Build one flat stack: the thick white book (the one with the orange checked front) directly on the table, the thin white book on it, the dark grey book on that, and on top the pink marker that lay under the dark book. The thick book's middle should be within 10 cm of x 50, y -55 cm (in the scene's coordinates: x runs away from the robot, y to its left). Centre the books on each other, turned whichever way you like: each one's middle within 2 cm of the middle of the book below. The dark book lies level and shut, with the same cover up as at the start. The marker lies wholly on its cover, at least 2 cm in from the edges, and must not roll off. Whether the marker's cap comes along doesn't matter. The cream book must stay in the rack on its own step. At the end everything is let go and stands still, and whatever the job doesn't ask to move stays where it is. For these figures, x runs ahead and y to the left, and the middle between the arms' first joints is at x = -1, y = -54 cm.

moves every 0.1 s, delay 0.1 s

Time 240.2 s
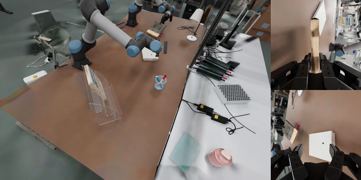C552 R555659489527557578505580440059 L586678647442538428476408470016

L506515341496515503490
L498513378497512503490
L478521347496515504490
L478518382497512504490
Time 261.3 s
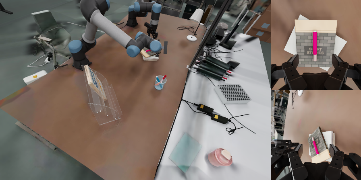C552 R555659489527557578505580440059 L545670547500600500445500584072

hold
L500502500
L500503500
L500503500
L500503500
L500503500
L500503500
L500503500
L500503500
L500502500
hold
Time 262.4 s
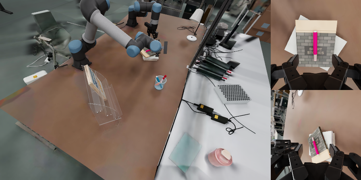C552 R555659489527557578505580440059 L545670546500600500445500584072

hold
hold
hold
hold
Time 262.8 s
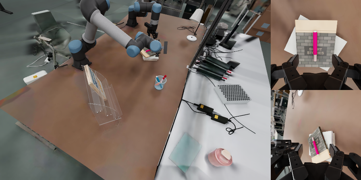C552 R555659489527557578505580440059 L545670546500600500445500584072

hold
hold
hold
hold
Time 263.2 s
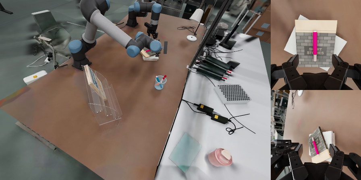C552 R555659489527557578505580440059 L545670547500600500445500584072

hold
hold
hold
hold
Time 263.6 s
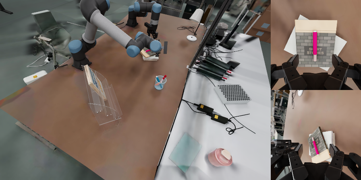C552 R555659489527557578505580440059 L545670547500600500445500584072

hold
hold
hold
hold
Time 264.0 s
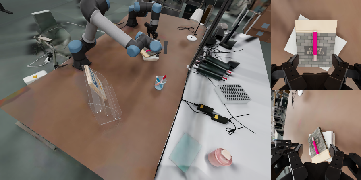C552 R555659489527557578505580440059 L545670546500600500445500584072

done
